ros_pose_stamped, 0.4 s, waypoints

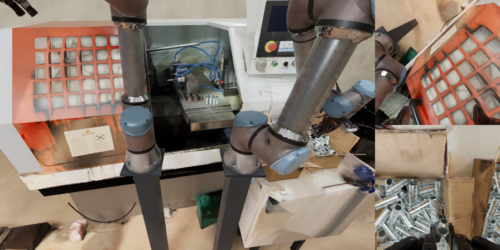R 170 -622 194, 33 6 -94, -17 98 0, 19. L 121 545 713, 41 -26 -87, 53 85 0, 88. Camera -564 13 732, 84 1 -55, 1 -100 0
right_pose: {position: {x: 0.1702, y: -0.6219, z: 0.1938}, orientation: {x: -0.086, y: 0.982, z: 0.014, w: 0.167}}
right_gripper: {position: 0.0188}
left_pose: {position: {x: 0.1212, y: 0.5445, z: 0.7132}, orientation: {x: 0.269, y: 0.930, z: -0.070, w: 0.240}}
left_gripper: {position: 0.0876}

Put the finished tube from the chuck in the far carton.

right_pose: {position: {x: 0.1677, y: -0.6552, z: 0.1229}, orientation: {x: -0.082, y: 0.979, z: 0.012, w: 0.184}}
right_gripper: {position: 0.0001}
left_pose: {position: {x: 0.1213, y: 0.5449, z: 0.7129}, orientation: {x: 0.270, y: 0.929, z: -0.070, w: 0.242}}
